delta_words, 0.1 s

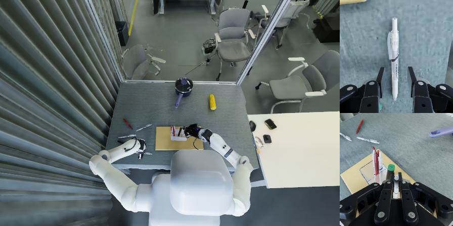R 92 1104 455, -61 62 49, 67 7 74, 10. L -229 1225 307, -7 100 0, -11 0 -99, 34. Camera 1259, -1 88 47, 100 2 0

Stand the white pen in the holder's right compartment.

R left 2 up 1 tipaway 0 close 10 L left 2 tipaway 0 close 1
